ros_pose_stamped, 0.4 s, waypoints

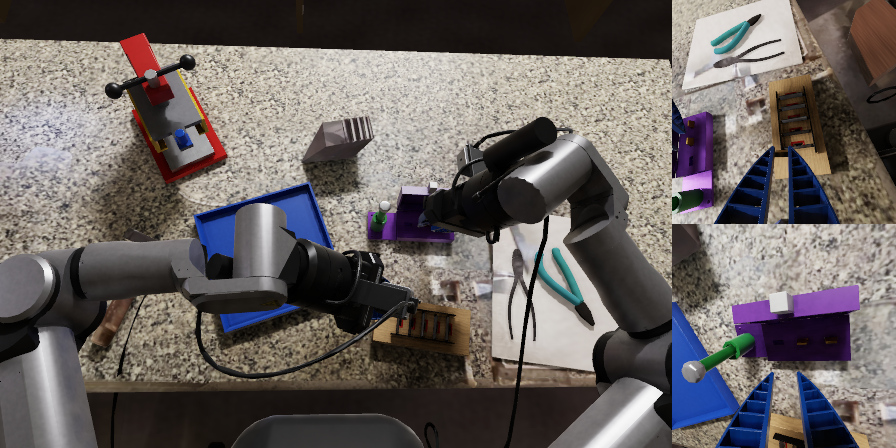R 434 -225 82, 14 27 -95, -16 -94 -29, 23. L 292 -151 105, -8 -72 -69, -96 25 -15, 13. Camera 156 -12 848, 34 -6 -94, -1 -100 6
right_pose: {position: {x: 0.4335, y: -0.2250, z: 0.0816}, orientation: {x: -0.984, y: 0.088, z: -0.058, w: 0.144}}
right_gripper: {position: 0.0232}
left_pose: {position: {x: 0.2919, y: -0.1505, z: 0.1054}, orientation: {x: 0.538, y: -0.744, z: 0.293, w: 0.265}}
left_gripper: {position: 0.0132}

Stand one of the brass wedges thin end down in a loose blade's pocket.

right_pose: {position: {x: 0.4542, y: -0.2346, z: 0.0586}, orientation: {x: -0.989, y: 0.025, z: -0.145, w: 0.013}}
right_gripper: {position: 0.0236}
left_pose: {position: {x: 0.2763, y: -0.1695, z: 0.0744}, orientation: {x: 0.621, y: -0.726, z: 0.194, w: 0.225}}
left_gripper: {position: 0.0081}
